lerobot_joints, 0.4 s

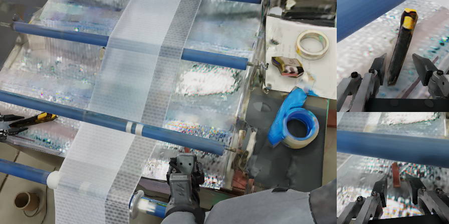R joints 41 56 -106 137 114 28 70, 411 -69 33, 72 15 -68, 20 -98 0, 35. L joints -12 -1 71 -75 -61 -9 55, 443 481 6, 48 -58 -65, -77 -64 0, 44. Camera 196 -168 822, 39 20 -90, 19 -97 -13
{"right_j1.pos": 41.4, "right_j2.pos": 55.8, "right_j3.pos": -106.0, "right_j4.pos": 137.0, "right_j5.pos": 114.4, "right_j6.pos": 27.6, "right_j7.pos": 70.5, "right_grip.pos": 39, "left_j1.pos": -12.3, "left_j2.pos": -1.5, "left_j3.pos": 70.7, "left_j4.pos": -75.2, "left_j5.pos": -60.9, "left_j6.pos": -9.2, "left_j7.pos": 54.7, "left_grip.pos": 50}

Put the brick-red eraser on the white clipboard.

{"right_j1.pos": 38.5, "right_j2.pos": 55.6, "right_j3.pos": -105.2, "right_j4.pos": 134.1, "right_j5.pos": 112.9, "right_j6.pos": 26.5, "right_j7.pos": 69.5, "right_grip.pos": 40, "left_j1.pos": -12.9, "left_j2.pos": -2.6, "left_j3.pos": 70.2, "left_j4.pos": -77.0, "left_j5.pos": -59.9, "left_j6.pos": -6.8, "left_j7.pos": 52.9, "left_grip.pos": 51}
